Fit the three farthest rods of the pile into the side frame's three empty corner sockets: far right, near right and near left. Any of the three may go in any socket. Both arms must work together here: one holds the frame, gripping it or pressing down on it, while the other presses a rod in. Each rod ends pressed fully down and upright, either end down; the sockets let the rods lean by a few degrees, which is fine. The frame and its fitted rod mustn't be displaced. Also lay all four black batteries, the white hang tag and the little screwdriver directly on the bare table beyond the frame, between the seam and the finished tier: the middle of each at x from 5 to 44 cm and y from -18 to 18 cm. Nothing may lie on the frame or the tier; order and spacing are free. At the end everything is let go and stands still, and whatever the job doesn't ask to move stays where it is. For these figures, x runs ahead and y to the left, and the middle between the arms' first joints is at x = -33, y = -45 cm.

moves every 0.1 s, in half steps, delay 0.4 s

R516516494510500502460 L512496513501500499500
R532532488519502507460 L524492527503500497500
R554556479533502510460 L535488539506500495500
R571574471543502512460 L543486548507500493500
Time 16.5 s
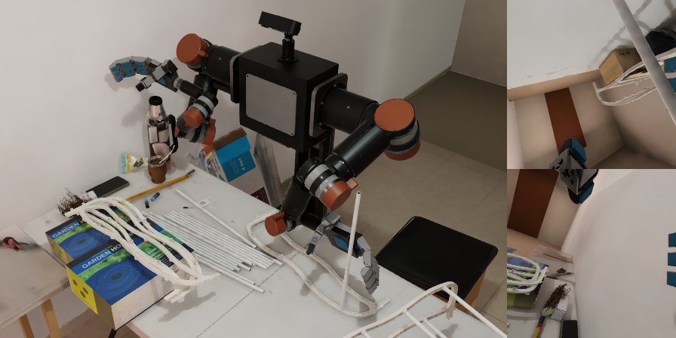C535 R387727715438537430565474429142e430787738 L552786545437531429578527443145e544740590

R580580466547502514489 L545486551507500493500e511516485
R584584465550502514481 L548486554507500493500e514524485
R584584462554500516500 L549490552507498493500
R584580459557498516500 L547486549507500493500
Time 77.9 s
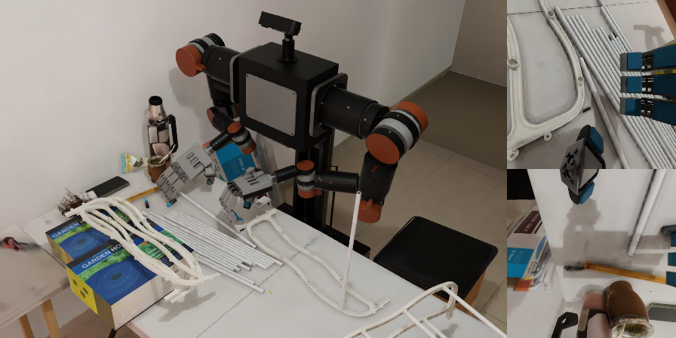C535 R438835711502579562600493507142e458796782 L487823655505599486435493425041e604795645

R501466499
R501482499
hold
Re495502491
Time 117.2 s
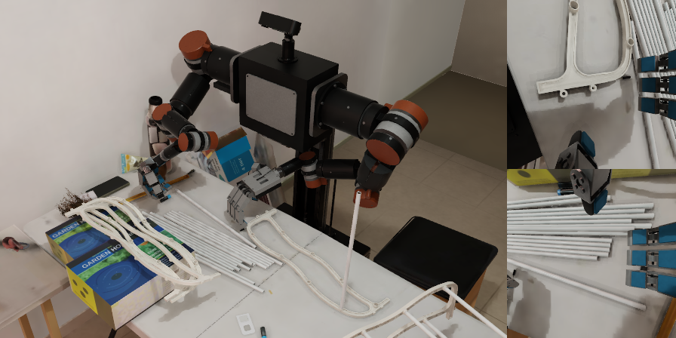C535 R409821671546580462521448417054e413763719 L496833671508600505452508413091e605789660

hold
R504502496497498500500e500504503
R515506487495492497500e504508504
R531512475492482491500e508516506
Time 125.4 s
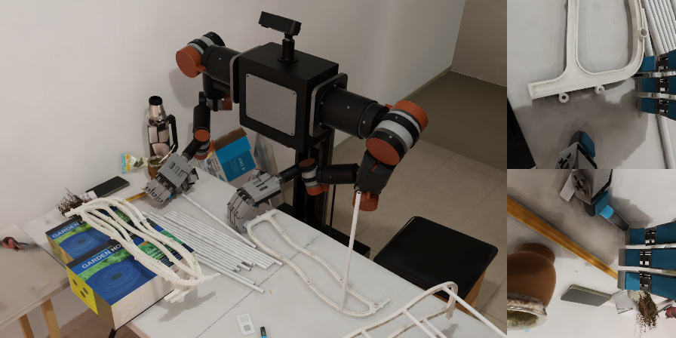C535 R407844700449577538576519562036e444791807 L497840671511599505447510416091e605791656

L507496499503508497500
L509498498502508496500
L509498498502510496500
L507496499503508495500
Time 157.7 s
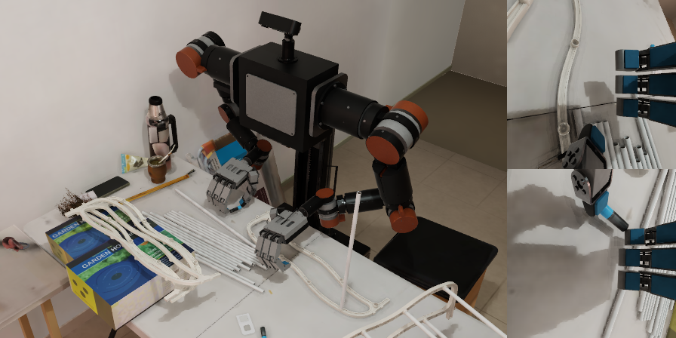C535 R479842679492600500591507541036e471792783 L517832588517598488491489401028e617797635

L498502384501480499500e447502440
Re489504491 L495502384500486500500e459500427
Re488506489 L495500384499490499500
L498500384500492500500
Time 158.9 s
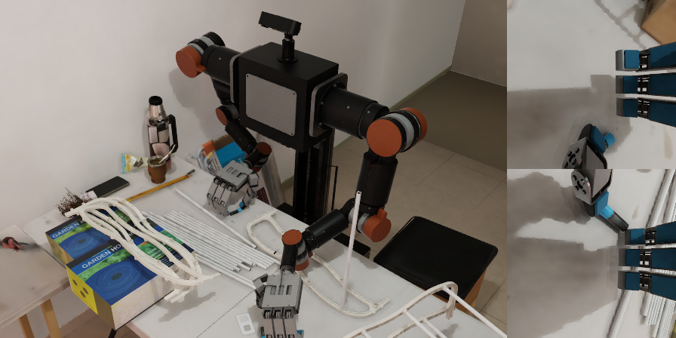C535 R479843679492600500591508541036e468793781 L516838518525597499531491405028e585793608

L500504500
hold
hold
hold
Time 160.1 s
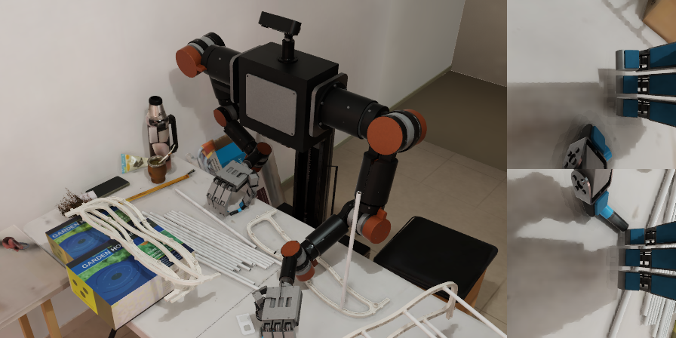C535 R479843679492600500591508541047e467794780 L516840517526597498530490405039e584792606

R500480500 L500456602500512503500
R500466500 L501468609501516504500
R500454500e491502502 L501478612501522504500
R500456500e492502500 L499486613500528503500
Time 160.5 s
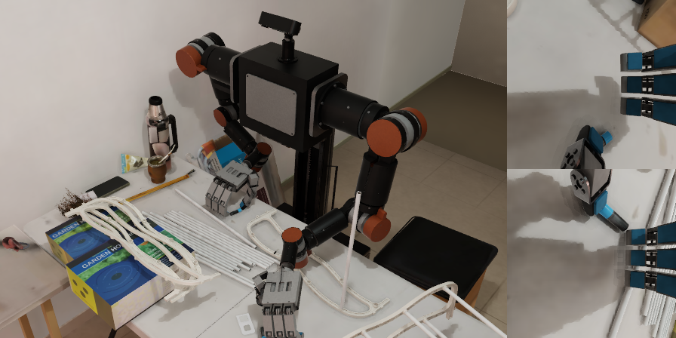C535 R479842679491600500591508541050e467794780 L516831529525597497528490404043e588795614

R501458499 L499492616500530503500
R503478500 L499494616500530506500
L501494615498532504500e577500511
L502494613500532503500e572496503
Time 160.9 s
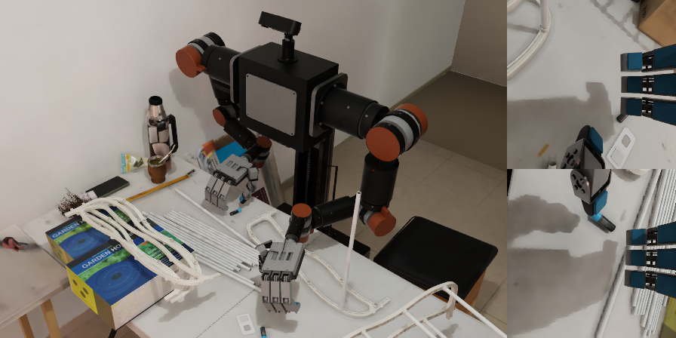C535 R479832679491600500591508541050e466794781 L516824557521597492508490401043e602798628

L499492613500532503500
L500492605498530504500
L502494598498526504500
Re491504490 L501498574499520501500
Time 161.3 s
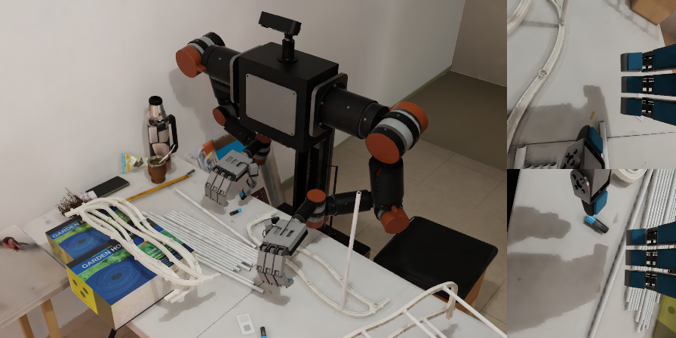C535 R479831679492600500591508541051e466794782 L516823579515598488487489401043e616798632

Re489504488 L501498552500514500500e517498483
L501498526500508500500e507500483
L498498504
hold
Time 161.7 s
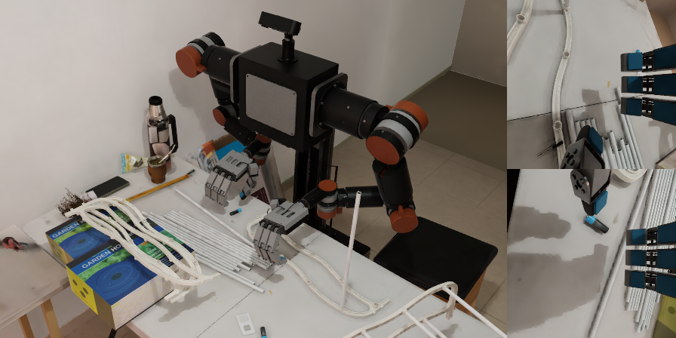C535 R479831679492600500591507540051e466794781 L516821600510598484468488406043e626797632

hold
hold
hold
hold
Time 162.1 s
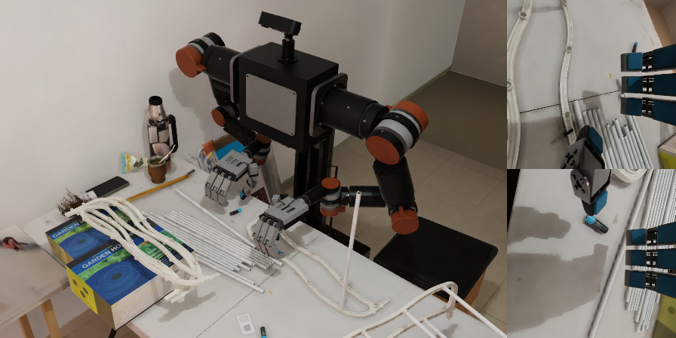C535 R479831679492600500591508541051e465795781 L516821603509598483465488407044e627797630

hold
R475498490501502499540 L505512517499494501500
R453498480503504495540 L509524535497488503500
R424496466505506490540 L513534547497486503500
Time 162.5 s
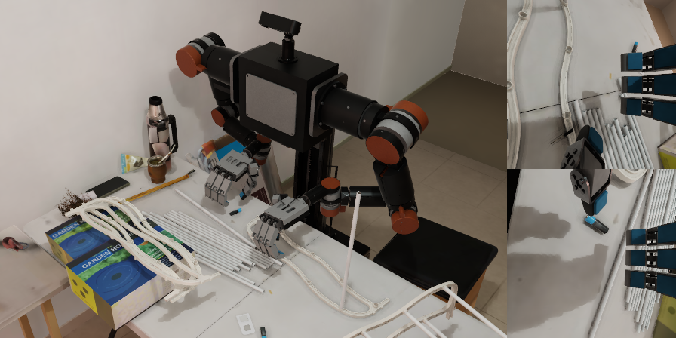C535 R479831679492600500591508541051e464795780 L516821603509598483465488407044e627796632

R399494453506508486540 L517538555496484504500
R390494446508510485535 L517538555496484504500
R386494441511512485518 L514536555497484503500
R392490439512512487506 L508532533499492501500
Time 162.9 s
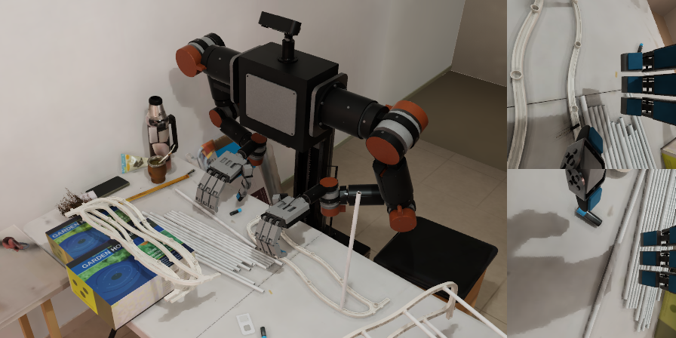C535 R469831674496600503592502539104e460796778 L517825609508598482473485405044e626796636

R399490440511512488500 L504528513500498500500
R425492455506510489500e455496441 L501514504
R449492470505506493500e454496455
R473496484
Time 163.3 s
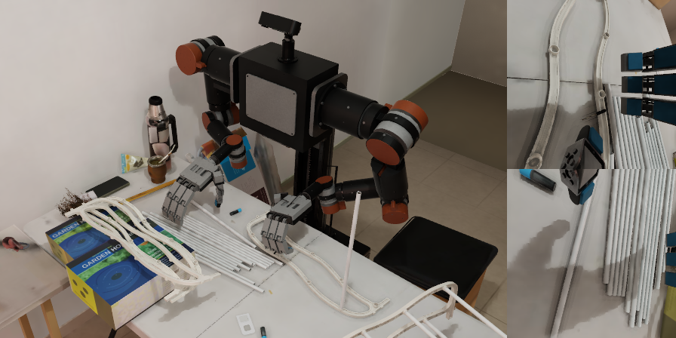C535 R442830660509599514595487529139e451797768 L520834620508598481484482403044e623795644

R495498494
hold
hold
L501502501498500491500
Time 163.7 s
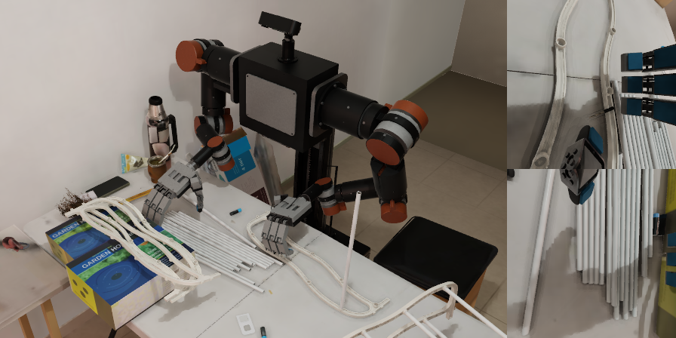C535 R432829655514598516595482525139e445797760 L521835620508598481484482403044e622795645

L503506503497502484500
L501510504497502484500
L501510504497502484500
L501510501499502493500
L500510500
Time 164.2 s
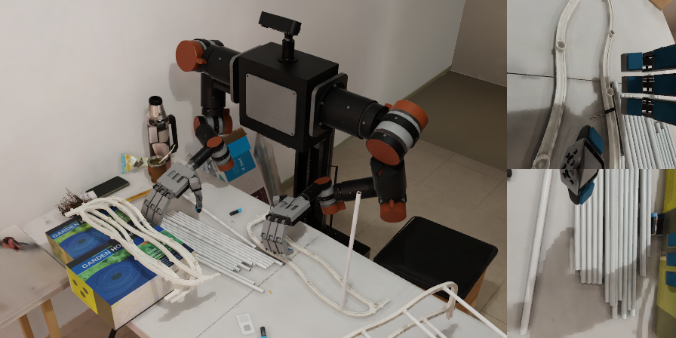C535 R432829655514598516595482525139e445797760 L521836620516596479482481403044e621794646

L500508500
L500504500
L500504500
L500504500
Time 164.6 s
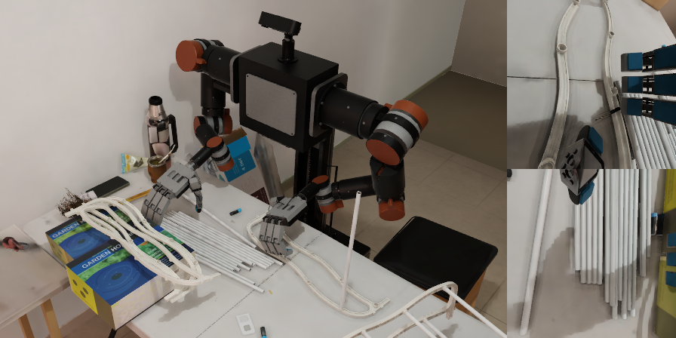C535 R432829655514598516595482525139e445797760 L521838621520595477480482404044e620794648

L500504500
L500504500
hold
hold
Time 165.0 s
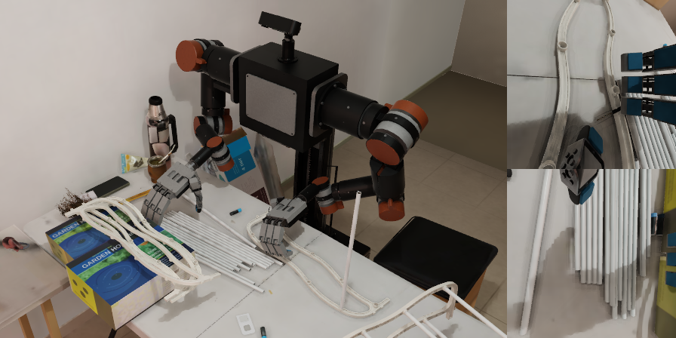C535 R432829655514598516595482525139e445797760 L521839621520595477480481404044e620794647

hold
hold
L500502500
L500504500
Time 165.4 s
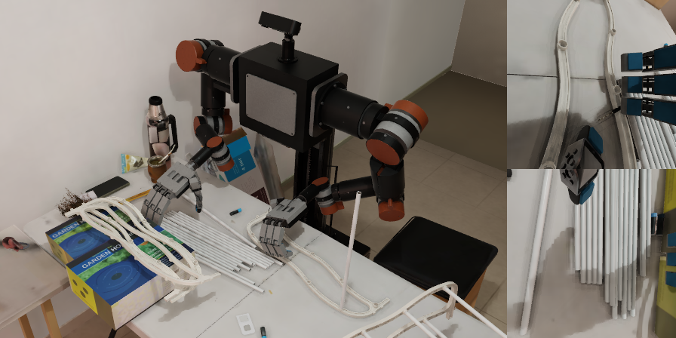C535 R432829655514598516595482525139e445797760 L521839621520595477480481404044e620794647

L499502499
L500502497
L499502496
L499502496
L499500496
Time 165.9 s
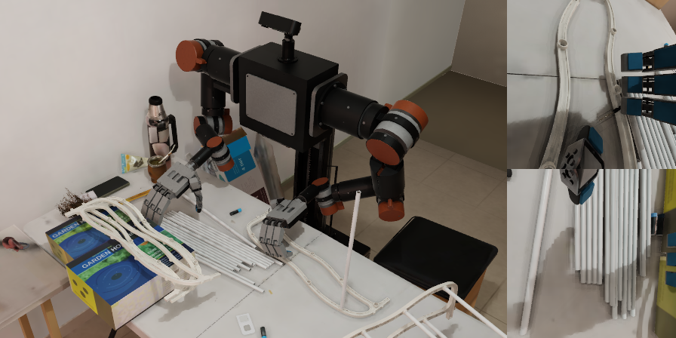C535 R432829655514598516595482525139e445797760 L521840621520595477480481404044e620794647

L497500494
hold
hold
hold
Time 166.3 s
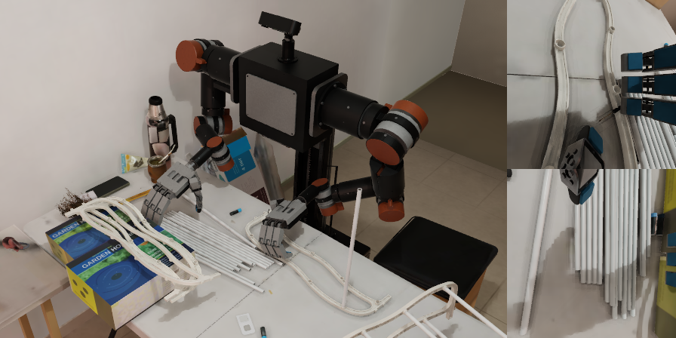C535 R432829655514598516595482525139e445797760 L521840620520595477480481404044e620794647

hold
hold
hold
L500500503
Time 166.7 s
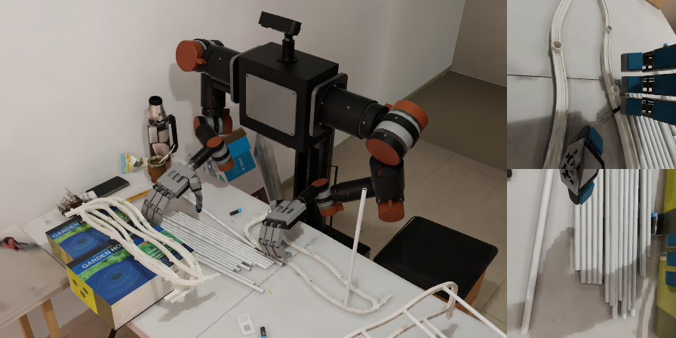C535 R432829655514598516595482525139e445797760 L520840619520595477480481404044e619795646

L501500504
L503500506
L503500506
L501500504
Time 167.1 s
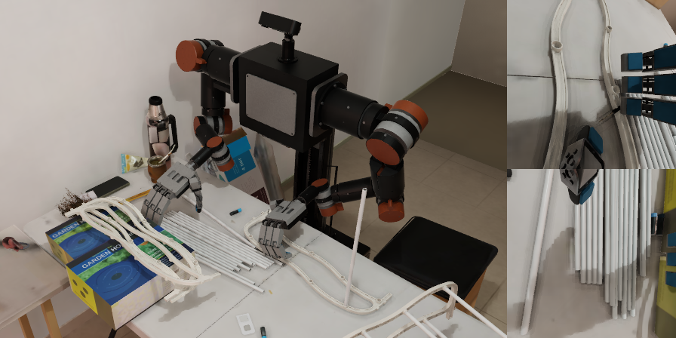C535 R432829655514598516595482525139e445797760 L520840619520595477480481404044e620795646

L501500504
hold
hold
hold
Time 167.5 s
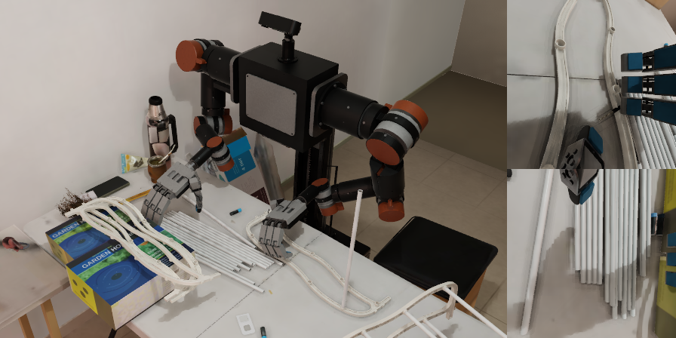C535 R432829655514598516595482525139e445797760 L521840620520595477480481404044e620794647

hold
hold
hold
hold
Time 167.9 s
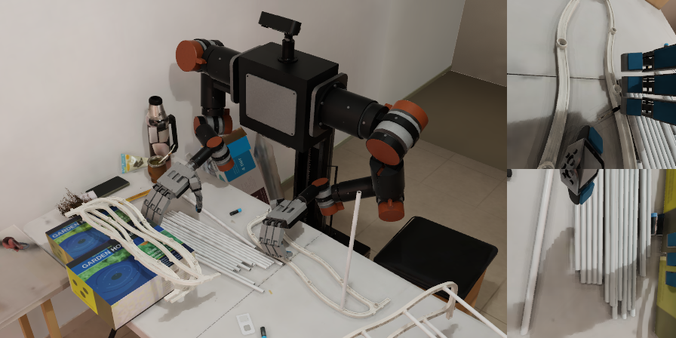C535 R432829655514598516595482525139e445797760 L521840621520595477480481404044e620794647

hold
L500498500
L500496500
L500494500
L500494500
L500490500
L500486500
L500492500
